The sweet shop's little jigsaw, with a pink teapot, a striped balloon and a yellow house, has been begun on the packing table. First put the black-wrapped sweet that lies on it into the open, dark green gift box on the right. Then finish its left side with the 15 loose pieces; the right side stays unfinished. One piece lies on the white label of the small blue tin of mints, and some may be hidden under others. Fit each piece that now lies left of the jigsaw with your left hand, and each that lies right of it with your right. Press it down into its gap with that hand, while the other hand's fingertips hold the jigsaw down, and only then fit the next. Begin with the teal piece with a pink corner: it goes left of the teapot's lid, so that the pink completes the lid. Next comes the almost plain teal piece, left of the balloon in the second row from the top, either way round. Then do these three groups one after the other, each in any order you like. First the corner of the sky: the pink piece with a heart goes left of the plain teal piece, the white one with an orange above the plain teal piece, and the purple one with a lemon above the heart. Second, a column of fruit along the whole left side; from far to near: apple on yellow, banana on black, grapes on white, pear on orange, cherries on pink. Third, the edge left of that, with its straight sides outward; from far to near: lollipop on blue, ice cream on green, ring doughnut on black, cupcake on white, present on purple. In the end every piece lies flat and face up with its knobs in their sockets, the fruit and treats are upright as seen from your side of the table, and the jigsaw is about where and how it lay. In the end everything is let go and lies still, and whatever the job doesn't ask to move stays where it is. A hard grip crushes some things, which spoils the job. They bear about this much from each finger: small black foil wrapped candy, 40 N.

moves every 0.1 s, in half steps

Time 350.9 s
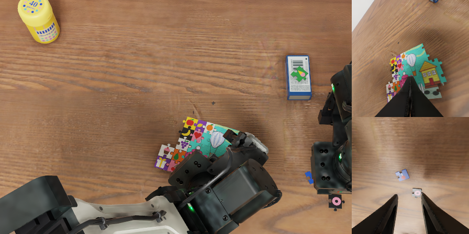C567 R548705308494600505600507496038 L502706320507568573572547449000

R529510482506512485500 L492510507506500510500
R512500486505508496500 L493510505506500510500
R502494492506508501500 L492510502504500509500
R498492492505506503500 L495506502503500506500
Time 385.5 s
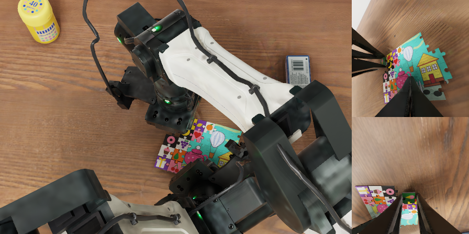C567 R489711337501600500533500594023 L500712320500566575567555451000

R482508483 L487550470476508505500
R490508490 L488550468476508505500
R497508494 L488550468476508505500
R497508494 L487550470476508505500
R497508494 L487550470476508505500
R497508494 L488550468476508505500
R497508494 L488550468476508505500
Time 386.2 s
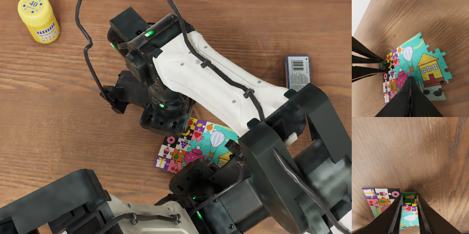C567 R488711336501600500532500595023 L500712320500566575567555451000

R498508495 L487550470476508505500
R500508496 L487550470476508505500
R502508497 L488550468476508505500
R504508498 L488550468476508505500
R502508497 L488550468476508505500
R502508497 L487550470476508505500
R504508498 L487550470476508505500
R504508498 L488550468476508505500
R502506497 L488550468476508505500
R504506498 L488550468476508505500
R502506497 L487550470476508505500
R504506498 L487550470476508505500
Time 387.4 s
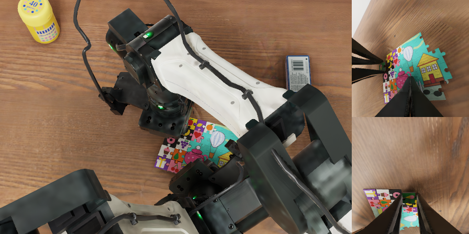C567 R488711336501600500532500595023 L500712320500566575567555451000

R501506498 L488550468476508505500
R501504498 L488550468476508505500
L488550468476508505500
L487550470476508505500
L487550470476508505500
R498504499 L488550468476508505500
R497506498497498501500 L488550468476508505500
R497506498 L488550468476508505500
R496502500 L488550468476508505500
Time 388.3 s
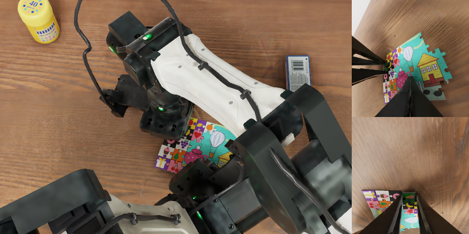C567 R488712335502600499532500595023 L500712320500566575567555451000

L487550470476508505500
L487550470476508505500
R496498502 L488550468476508505500
R496498502 L488550468476508505500
R496498502 L487550470476508505500
R496498502 L488550468476508505500
R496498502 L488550468476508505500
R496498502 L487550470476508505500
L487550470476508505500
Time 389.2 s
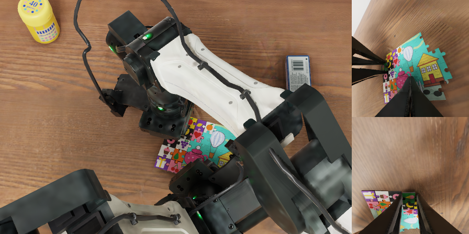C567 R488712336502600499531500595023 L500712320500566575567555451000

L488550468476508505500
L487550470476508505500
L487550470476508505500
R500498500500502500514 L488550468476508505500
R500498500500502500512 L488550468476508505500
